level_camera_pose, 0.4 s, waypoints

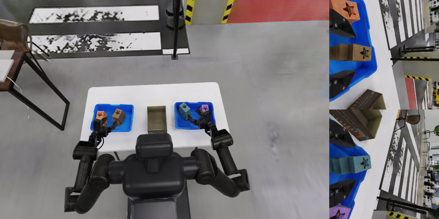R 215 1223 615, -46 43 78, 86 1 51, 70. L -376 1218 553, 24 48 84, 96 2 -29, 70. Camera 1397, 1 89 47, 100 -1 0
R554806404454543578586501551070 L406804388524548584596502471070

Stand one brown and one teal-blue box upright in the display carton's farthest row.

R556807406449550570581500559069 L406806390529554579594500465069
